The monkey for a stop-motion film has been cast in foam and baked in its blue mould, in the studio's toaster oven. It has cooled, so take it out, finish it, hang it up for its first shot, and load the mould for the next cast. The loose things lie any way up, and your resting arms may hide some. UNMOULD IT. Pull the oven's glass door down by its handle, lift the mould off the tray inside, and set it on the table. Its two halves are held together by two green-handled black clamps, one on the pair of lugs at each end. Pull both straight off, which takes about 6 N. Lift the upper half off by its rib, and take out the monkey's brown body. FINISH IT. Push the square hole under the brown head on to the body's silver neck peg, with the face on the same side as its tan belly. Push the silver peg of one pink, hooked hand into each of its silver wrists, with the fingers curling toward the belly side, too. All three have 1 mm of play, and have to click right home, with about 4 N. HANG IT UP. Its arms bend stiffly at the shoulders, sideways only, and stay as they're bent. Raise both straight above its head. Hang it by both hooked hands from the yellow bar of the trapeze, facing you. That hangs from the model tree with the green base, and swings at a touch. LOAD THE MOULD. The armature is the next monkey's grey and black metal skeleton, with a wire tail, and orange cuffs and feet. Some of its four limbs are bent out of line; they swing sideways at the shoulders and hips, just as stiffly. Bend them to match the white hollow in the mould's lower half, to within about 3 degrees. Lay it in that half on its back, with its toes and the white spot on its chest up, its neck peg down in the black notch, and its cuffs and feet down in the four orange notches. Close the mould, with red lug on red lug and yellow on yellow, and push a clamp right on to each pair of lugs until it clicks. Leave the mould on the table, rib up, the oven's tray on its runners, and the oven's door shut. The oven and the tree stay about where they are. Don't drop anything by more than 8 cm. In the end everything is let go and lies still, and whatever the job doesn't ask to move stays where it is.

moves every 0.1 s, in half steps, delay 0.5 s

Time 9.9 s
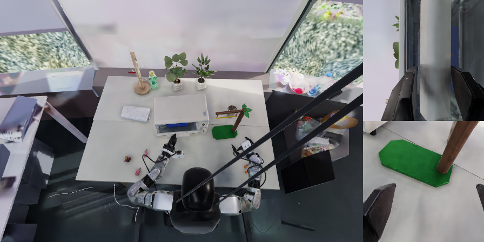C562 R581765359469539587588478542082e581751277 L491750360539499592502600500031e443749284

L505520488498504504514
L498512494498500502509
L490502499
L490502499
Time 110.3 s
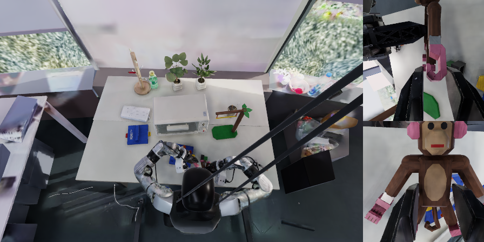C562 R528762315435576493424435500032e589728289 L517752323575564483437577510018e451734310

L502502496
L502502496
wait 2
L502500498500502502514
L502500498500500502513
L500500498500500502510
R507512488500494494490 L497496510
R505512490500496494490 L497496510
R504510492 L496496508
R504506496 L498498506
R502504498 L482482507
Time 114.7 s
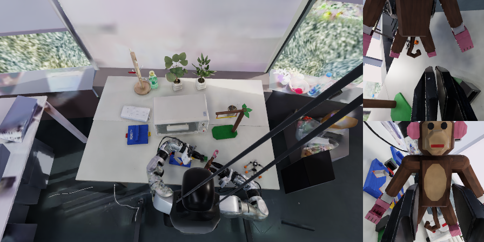C562 R533750321411482542536415540032e585746265 L526758330589535470455579459000e464743313

hold
R496498494
R496496496
R496496496
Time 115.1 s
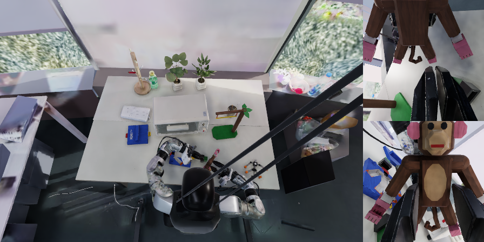C562 R534751323413477544542419540032e583749267 L526758330589535470455579459000e464743313

R498496496
R500496498
hold
hold
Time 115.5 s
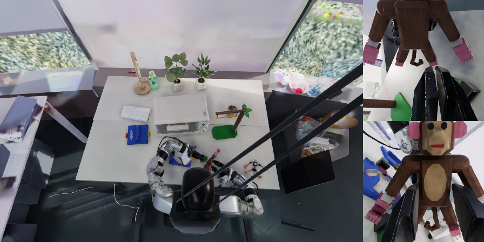C562 R535752324415474545545420540032e582750268 L526758330589535470455579459000e464743313

hold
hold
L507518486
L514536471498496504500
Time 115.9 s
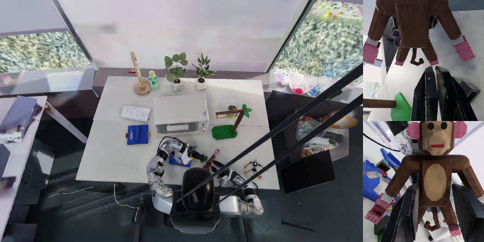C562 R534752324415473544546421540032e582750268 L526758330589535470455579459000e464743313

L513530475
L507510490
L514502497
L522506495
L529510490
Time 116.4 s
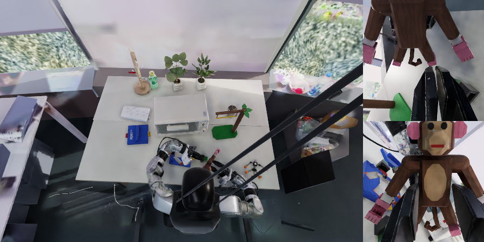C562 R534752324415473545546421540032e582750268 L527760329589535470455579458000e464744312

L529510488
L511520475
L492528462
L479526451
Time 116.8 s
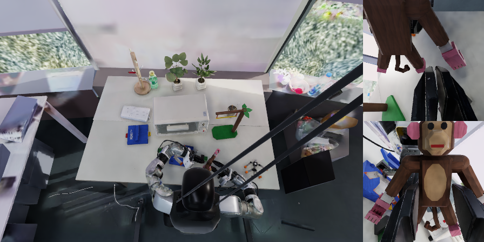C562 R534752324415473545546421540032e582750268 L529763326589536471454578458000e463746310

L477518445
L475498445
L475482445504504496500
L477466447504504496500
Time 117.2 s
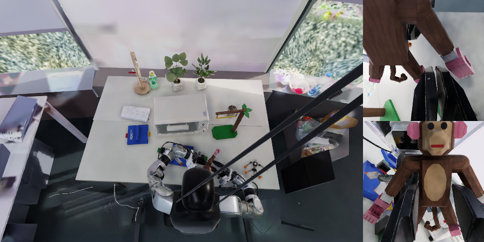C562 R534752324414474544545421541032e582750268 L532766323589536472455578457000e463748309

L481458449502504496500
L489444457500504494500
L494436460498502494500
L502430470498502494500
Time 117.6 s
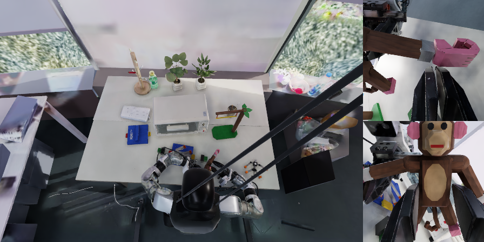C562 R534752324414473544546421541032e582750268 L526770315588538472453577457000e456750302

L507428476498502494500
L511442483498504494500
L511454489498504494500e506500508
L512466493498504494500
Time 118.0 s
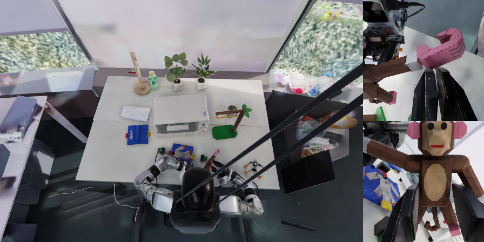C562 R534752324414473544546421540032e582750268 L522764308588539473453578458000e449748297

L512466495498502494500
L508476496
L504482494500504494500
L496492492500504494500
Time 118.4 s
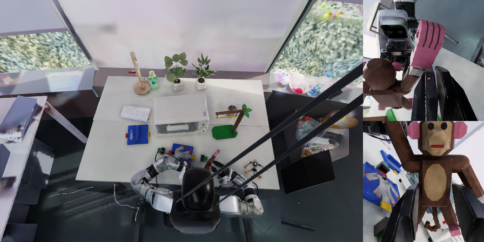C562 R534751324414472544546421540032e582750268 L523754305588538473453578458000e446744298

L490496493500504494500
L470488502500504496500
L453478513
R495494490 L478482541
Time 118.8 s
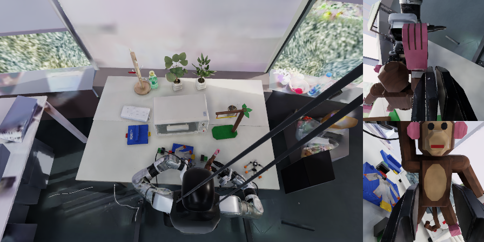C562 R534751324414472544546421540032e582750268 L524751306588538473453577457000e447744299

R496494492 L515486557
R498496494 L527494546
L527506546
L535506554
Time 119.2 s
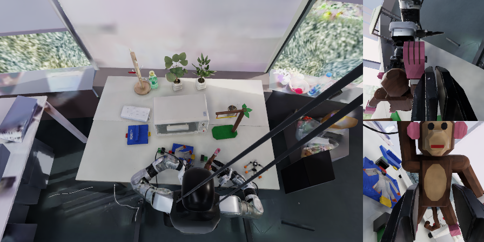C562 R535753325415474546546421540032e582750268 L522750305588537471454579459000e446744298

L533504548
L531508552
L538508558
L533504548
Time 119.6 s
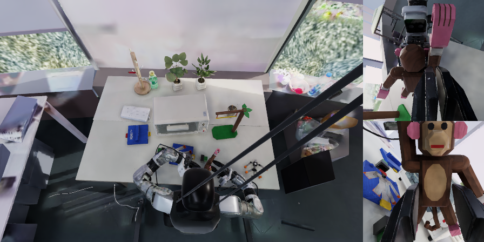C562 R534752324415473545546421540032e582750268 L522748314589536471455579459000e450743303

L529508552
L537506556
L533504548
L512508529
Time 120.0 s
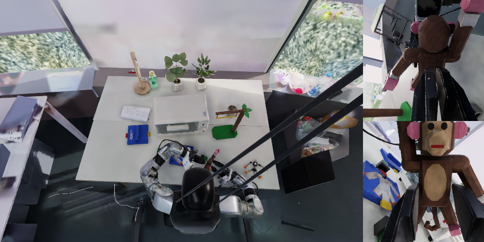C562 R534752324415473544546421540032e582750268 L529748322589535471455579459000e458743309

Re506492504 L499506510
Re506492504 L512504497
L523506491
L531508490
